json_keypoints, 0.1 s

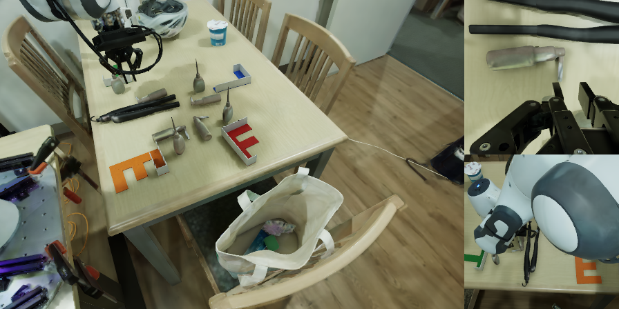R 412 377 94, 0 -6 -100, -100 0 0, 24. Camera 353 -426 584, 31 54 -78, 87 -50 0
{"arm": {"points": [411.9, 384.3, 213.3, 433.4, 377.1, 93.5, 389.8, 377.3, 93.6]}}

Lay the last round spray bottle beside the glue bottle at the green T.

{"arm": {"points": [412.9, 384.0, 186.8, 434.5, 376.7, 66.9, 390.5, 376.8, 67.1]}}
